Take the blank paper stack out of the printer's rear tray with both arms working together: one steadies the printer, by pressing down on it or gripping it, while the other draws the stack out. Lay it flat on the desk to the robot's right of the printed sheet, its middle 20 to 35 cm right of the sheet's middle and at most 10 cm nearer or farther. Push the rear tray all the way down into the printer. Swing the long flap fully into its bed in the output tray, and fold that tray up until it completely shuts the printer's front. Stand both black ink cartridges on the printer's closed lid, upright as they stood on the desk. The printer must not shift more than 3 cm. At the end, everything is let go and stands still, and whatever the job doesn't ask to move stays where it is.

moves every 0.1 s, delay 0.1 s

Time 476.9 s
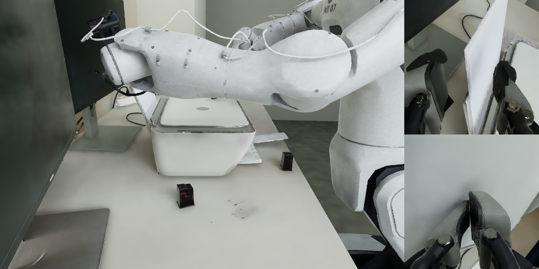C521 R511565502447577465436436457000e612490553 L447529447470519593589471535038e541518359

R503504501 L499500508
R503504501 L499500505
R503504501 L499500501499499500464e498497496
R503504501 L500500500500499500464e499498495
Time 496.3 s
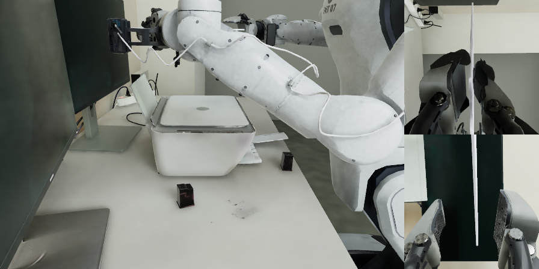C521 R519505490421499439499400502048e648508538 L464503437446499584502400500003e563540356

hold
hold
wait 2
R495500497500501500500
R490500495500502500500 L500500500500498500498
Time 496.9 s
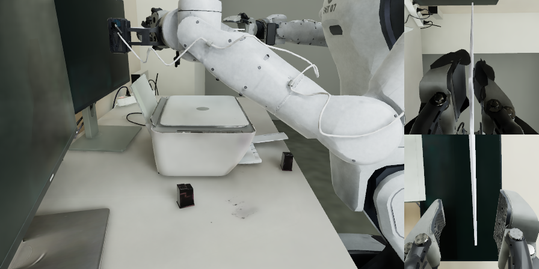C521 R519505490420499439500400502048e647508538 L464503437446498584502400500003e563540356

R486500491500502500488 L499500500500496500498
R484500489500503500488 L500501501500496499498
R484500488500503500484 L501501501499496499498
R484500488500502500490 L501501501499496500498
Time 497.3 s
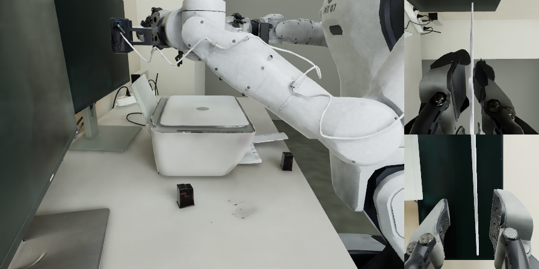C521 R512505487417499444500400502034e641507543 L463503437441499581502400500003e565541358

R486500490500502500491 L501501501500496500498
R488500492500502500495 L501501501500497500498
R493500495500501500472 L501501501
R498500498500500500474
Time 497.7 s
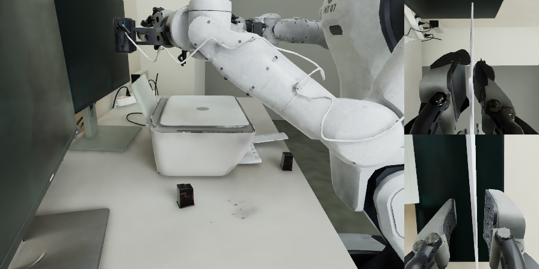C521 R507504483416499446500400502012e635505546 L463502437438498578502400499003e566542359

R500501500500500500488 L501501501
L500501501
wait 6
L501500501500500500538
L501500501500500500538
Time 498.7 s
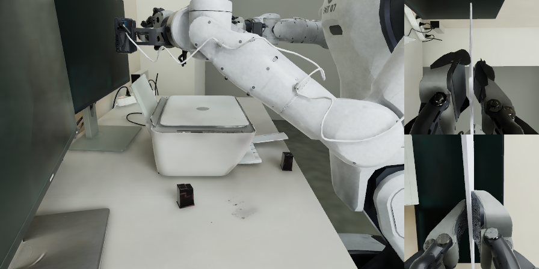C521 R507505483416499446500400502003e634505546 L463503437437499578502400500011e566542359

L500500500500500500528
L499500498500500500509
hold
hold
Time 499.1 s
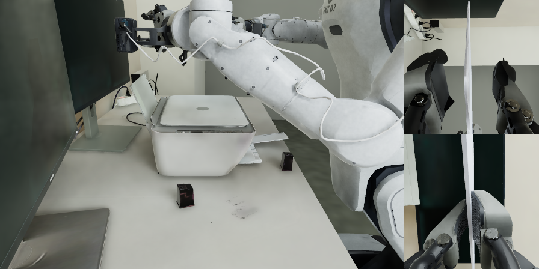C521 R507505483416499446500400502003e634505546 L464503437438498578502400500039e566542359

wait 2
R500499501 L502500497
L504500495
R502502510500501500498 L511501487
R504504518500502499498 L516502480
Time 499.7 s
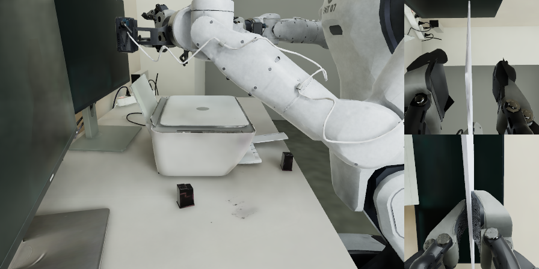C521 R508505484416499446500400502003e635505546 L465502436438498578502400500039e568543357

R506507535501505498498 L524505477497502502500
R508508545501507498498 L532508478496504504500
R510510557501509498498 L537514485493508508500
R512511560501509498498 L540520493490511511500
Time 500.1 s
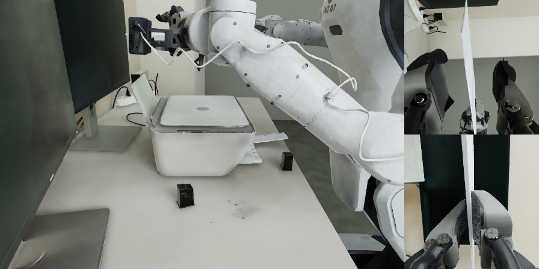C521 R511508501412502452498400500003e644508540 L478505427444498583509401505039e576545347

R512513564501510497498 L542525498487513513500
R512515563501509497498 L544527503486516514500
R511519562501510497498 L544527504485517514505
R509523561501511496498 L544527504485517515505
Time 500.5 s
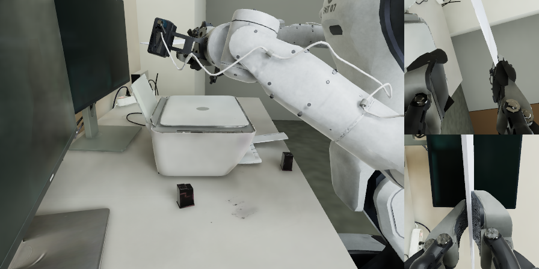C521 R516514526407506464494400499003e652509535 L495515427462506592532407519041e582543333

R508526559501511496498 L544526504485517516505
R508528558501511496498 L544526504484517516500
R508530557500511496498 L545525504484518516500
R508531557500511496498 L545525504484518516500e501492486
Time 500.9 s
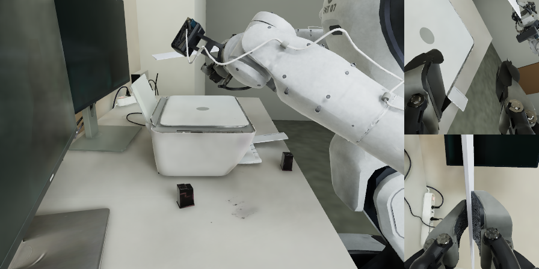C521 R519525550403512479488401500003e653509534 L514525429483521596559424527046e584539324

R507530557500511496498e494495507 L544525503485518516500e500493489
R507528556500511496498e492495509 L545523504485518516500
R507531556501511495498 L545525503485518516505
R507531556501511495498 L545522504486518516505
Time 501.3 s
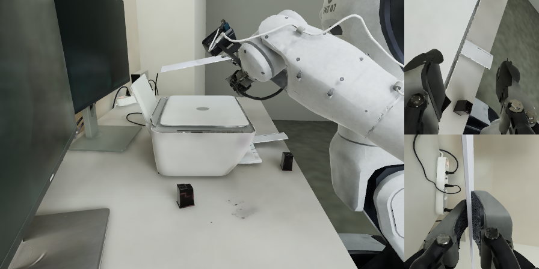C521 R522538573402518495482402502003e650508537 L532536430500541591582447524048e583536319

R507529556500511496498 L545523504486518515505
R507528556500511497498 L545522504486518515500
R509529552500510496498 L543525503487517515500
R511530548500510496498 L542527503488516514500
